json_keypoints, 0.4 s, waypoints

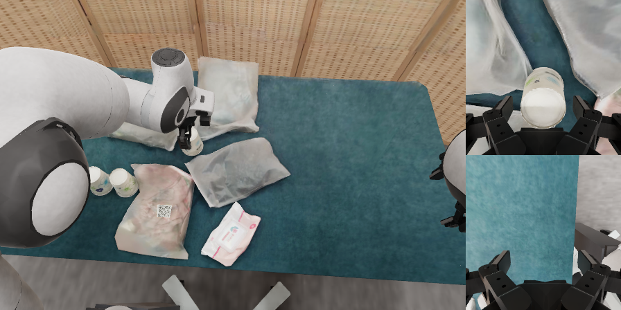R 314 -427 313, 0 0 -100, -100 -1 0, 85. L 555 134 73, 0 0 -100, -100 -2 0, 76. Camera 106 -37 859, 44 4 -89, 8 -100 0
{"right": {"points": [314.5, -426.5, 433.0, 366.7, -426.2, 312.9, 261.7, -427.4, 313.1]}, "left": {"points": [554.5, 134.2, 193.2, 506.9, 133.2, 73.0, 602.9, 135.0, 73.4]}}

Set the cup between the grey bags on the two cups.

{"right": {"points": [314.5, -426.5, 432.9, 366.7, -426.2, 312.8, 261.7, -427.4, 313.0]}, "left": {"points": [556.0, 134.4, 189.9, 517.3, 133.7, 70.1, 593.3, 135.1, 69.6]}}
